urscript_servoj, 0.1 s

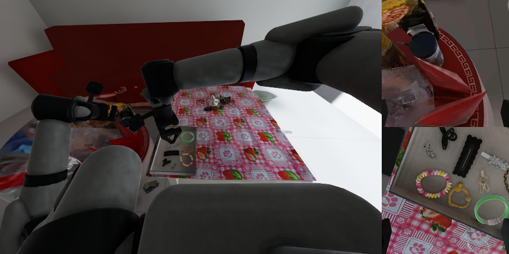R joints -88 6 -74 -111 14 70 -70, 351 144 219, -1 -1 -100, 91 42 -1, 88. L joints 13 47 51 -140 35 81 -24, 478 440 221, 75 11 -65, -2 -98 -19, 89. Torso joints 284. Base. Camera 64 58 544, 70 0 -72, -1 -100 0
servoj([-1.5295, 0.1009, -1.2914, -1.9296, 0.2463, 1.2178, -1.2140]) # right
rq_move(4) # right
servoj([0.2211, 0.8250, 0.8897, -2.4363, 0.6108, 1.4135, -0.4243]) # left
rq_move(3) # left
set_torso([0.284])
set_base([0.000, 0.000, 0.0000])

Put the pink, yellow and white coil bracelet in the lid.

halt
